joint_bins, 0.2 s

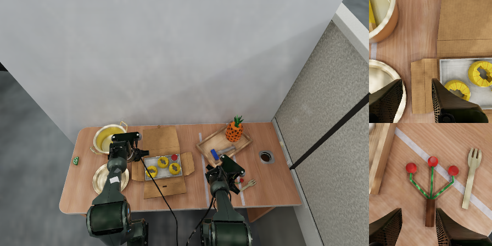R joints -4 70 -25 -31 37 66, 203 -229 63, 28 -31 -91, -72 -70 2, 37. L joints 5 80 -50 0 46 0, 294 184 124, 32 3 -95, 10 -100 0, 34. Camera -122 -37 1001, 56 -2 -83, -3 -100 0

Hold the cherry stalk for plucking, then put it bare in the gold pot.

123 126 129 128 127 127 93 128 128 128 128 128 128 87
